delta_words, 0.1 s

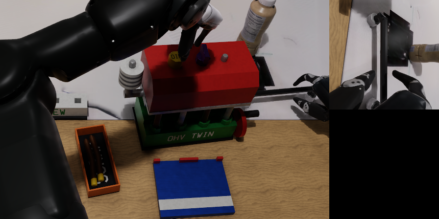R 429 699 634, -48 67 56, -17 -70 69, 26, tips -1 92 171, -1 139 178, -14 100 120, -32 100 119, -50 103 119. L 128 502 526, 0 100 -1, 52 1 85, 40, tips -1 94 166, -5 149 175, 7 102 116, 26 106 115, 44 111 111. Camera 759, 13 78 61, 99 -16 0

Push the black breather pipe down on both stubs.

R left 5 down 4 away 2 tipaway 0 open 5 L up 1 away 1 tipaway 0 open 6t500500500i500500500
